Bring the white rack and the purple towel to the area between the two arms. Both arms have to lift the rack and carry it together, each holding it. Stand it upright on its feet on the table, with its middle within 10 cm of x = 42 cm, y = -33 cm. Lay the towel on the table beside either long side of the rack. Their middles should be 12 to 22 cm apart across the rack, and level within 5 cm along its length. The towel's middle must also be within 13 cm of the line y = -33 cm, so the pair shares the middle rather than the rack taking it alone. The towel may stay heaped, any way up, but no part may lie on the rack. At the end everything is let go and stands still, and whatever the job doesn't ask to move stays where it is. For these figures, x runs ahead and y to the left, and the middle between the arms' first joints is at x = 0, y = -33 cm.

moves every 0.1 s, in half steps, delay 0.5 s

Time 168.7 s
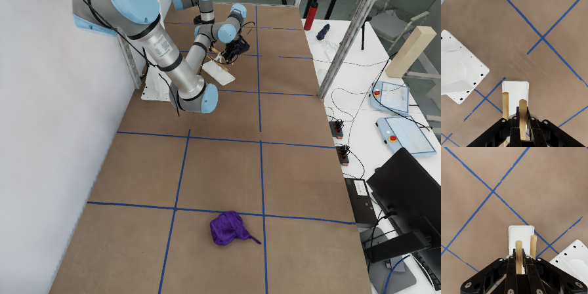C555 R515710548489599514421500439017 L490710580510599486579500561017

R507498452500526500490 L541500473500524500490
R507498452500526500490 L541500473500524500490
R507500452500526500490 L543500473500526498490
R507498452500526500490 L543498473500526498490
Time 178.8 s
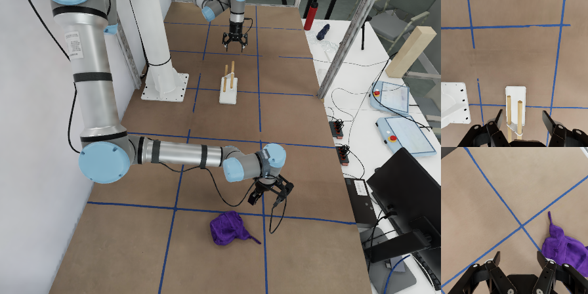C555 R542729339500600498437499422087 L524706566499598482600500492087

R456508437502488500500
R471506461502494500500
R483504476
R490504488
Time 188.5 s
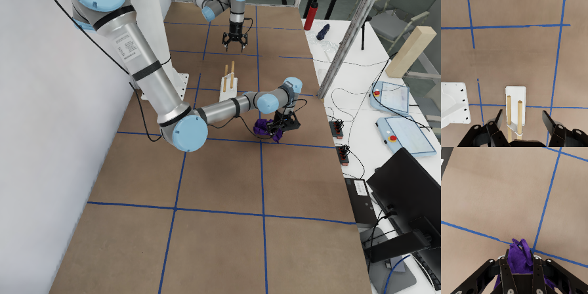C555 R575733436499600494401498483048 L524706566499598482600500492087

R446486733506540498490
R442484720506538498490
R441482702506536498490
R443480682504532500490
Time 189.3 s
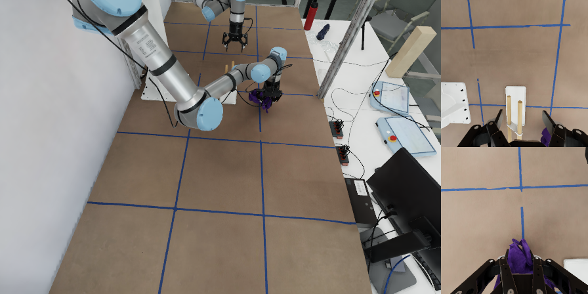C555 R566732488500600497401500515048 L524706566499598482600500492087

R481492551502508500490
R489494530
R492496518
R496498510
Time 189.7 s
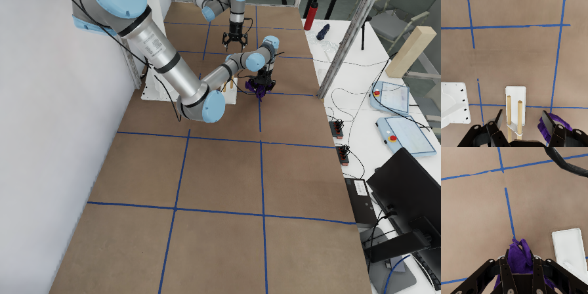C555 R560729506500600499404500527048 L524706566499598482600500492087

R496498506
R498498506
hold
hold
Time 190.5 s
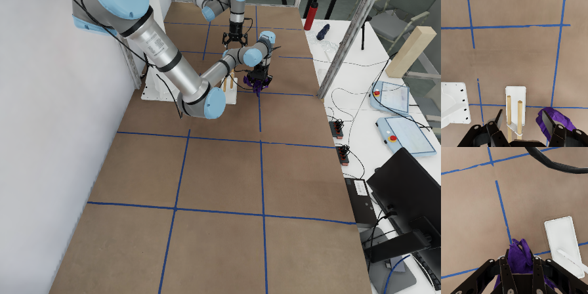C555 R558729512500600500405500530048 L524706566499598482600500492087

R500512498
R500524498
R500536498
R500546496
R500552496
R500554496
R500556496
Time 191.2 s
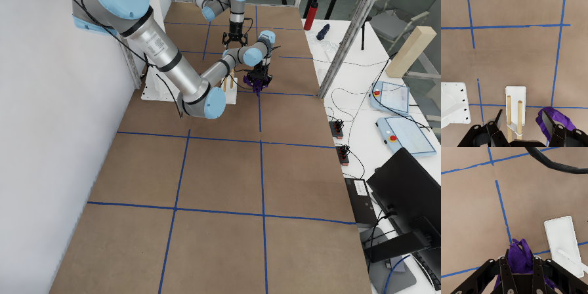C555 R558729513500600500405500530047 L524706566499598482600500492087

R498546496
R498546496
R498546496
R500548496
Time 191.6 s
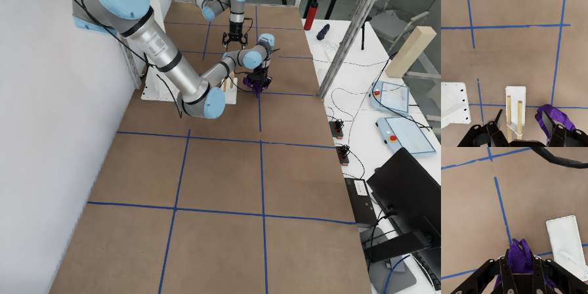C555 R558734513500600500405500530047 L524706566499598482600500492087

R500552496
R500552496
R500544496
R500538498
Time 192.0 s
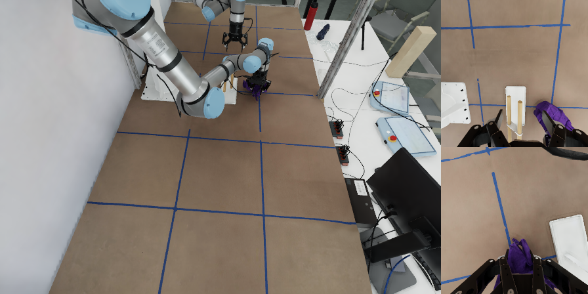C555 R558739513500600500405500530047 L524706566499598482600500492087

R500534500
R500528500
R500524500
R498518500500500500540
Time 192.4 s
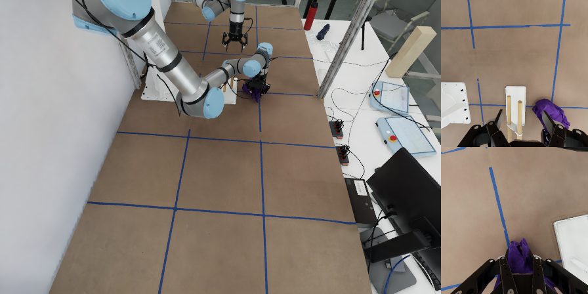C555 R558745512500600500405500530047 L524706566499598482600500492087

R498514498500500500540
R498510498500500500540
R498506498500500500540
R500502496498500500533
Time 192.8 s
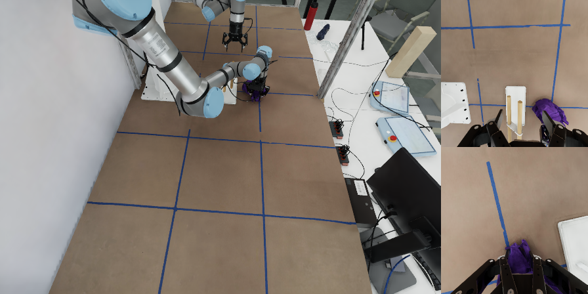C555 R558748512500600500405500530047 L524706566499598482600500492087

R500498496500500500517
R500486496
R500474498
R500464496
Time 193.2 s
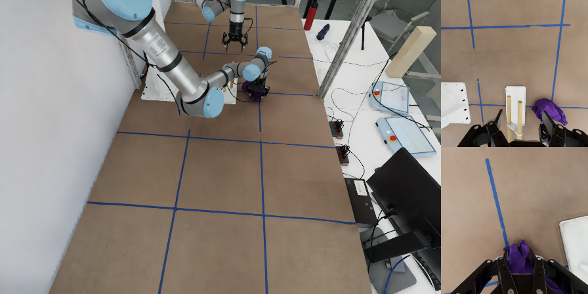C555 R558749513500600500404500530070 L524706566499598482600500492087

R502458494
R502454492
R502452492
R502450492
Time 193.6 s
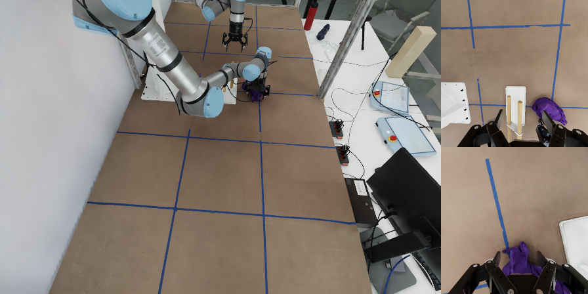C555 R558748513500600500404500529087 L524706566499598482600500492087

R502454494
R502454494
R502454494
R502452494
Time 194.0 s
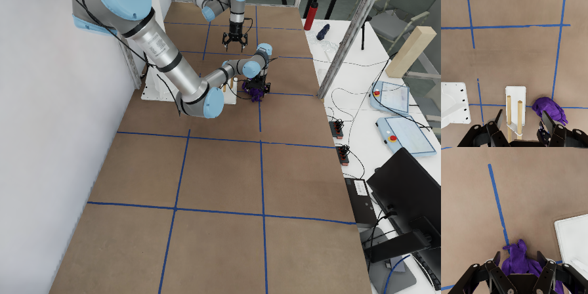C555 R558743513500600500404500529087 L524706566499598482600500492087

R502452494
R502452494
R502452494
R502450494
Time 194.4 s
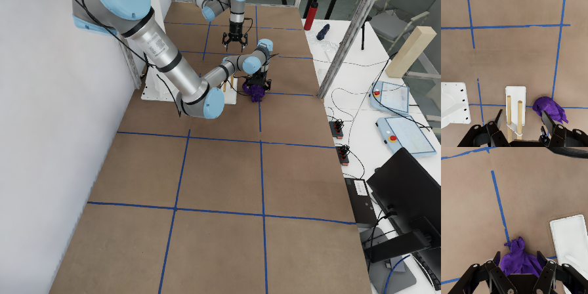C555 R558738513500600500404500529087 L524706566499598482600500492087

R502452494
R502464494
R504476496
R504486496
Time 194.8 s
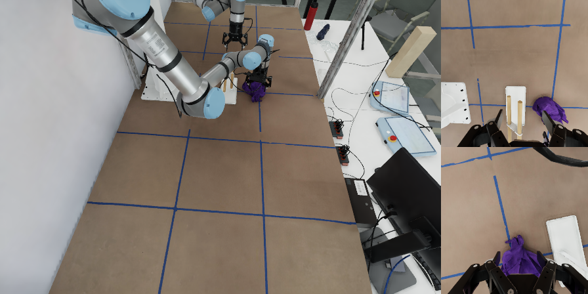C555 R557732513500600500404500529087 L524706566499598482600500492087

R504492498
R504494498
R502496498
R502498498
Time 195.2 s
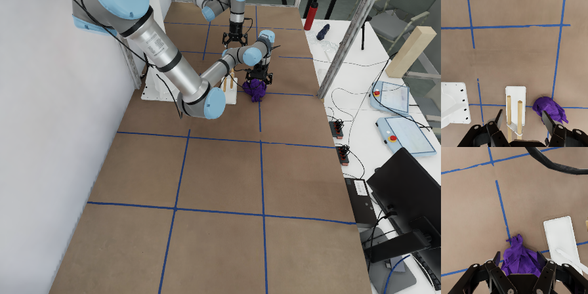C555 R557727513500600500404500529087 L524706566499598482600500492087

hold
hold
hold
hold
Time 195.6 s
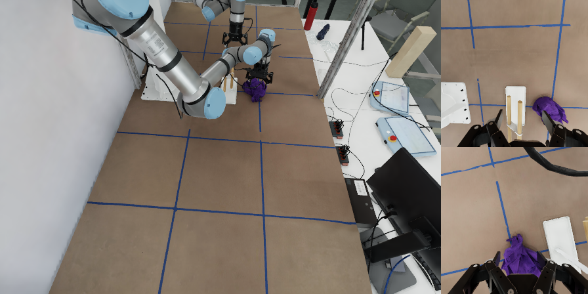C555 R558726513500600500404500529087 L524706566499598482600500492087

hold
hold
hold
hold
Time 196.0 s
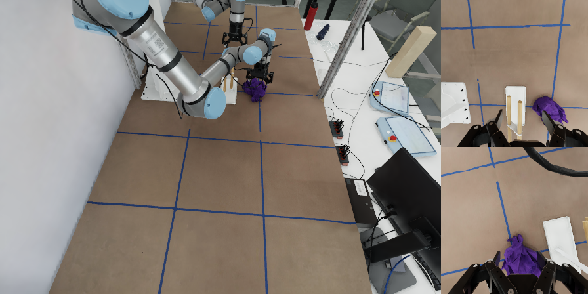C555 R558726512500600500404500530087 L524706566499598482600500492087

hold
hold
hold
hold
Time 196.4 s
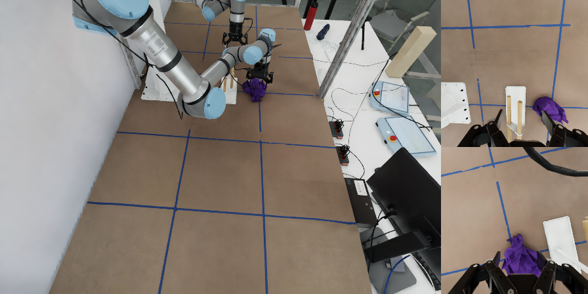C555 R558726512500600500404500530087 L524706566499598482600500492087

hold
hold
hold
hold
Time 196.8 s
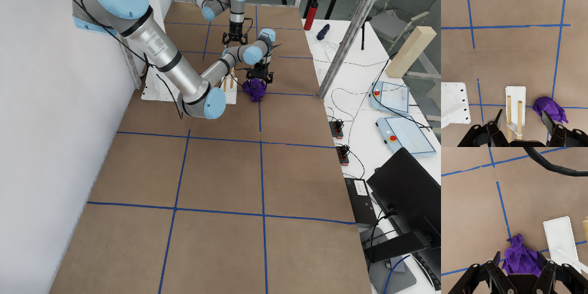C555 R558726512500600500404500530087 L524706566499598482600500492087

done
